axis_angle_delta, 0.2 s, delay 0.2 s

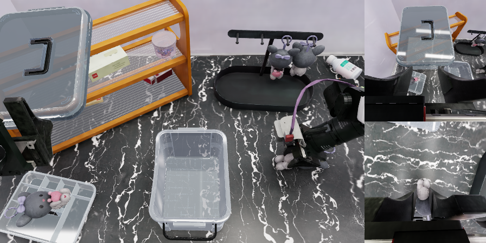R 340 -216 40, -4 68 -74, 99 12 6, 32. L 226 268 359, 95 9 -28, 9 -100 0, 69. Camera 4 0 705, 56 7 -83, 4 -100 -6

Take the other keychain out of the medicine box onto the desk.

right position: -0.3 0.4 0.1; rotation: 0.92 0.36 0.14 0.7; gripper: 0.0
left position: 0.0 0.0 0.0; rotation: -0.26 -0.34 -0.90 0.1; gripper: 2.9
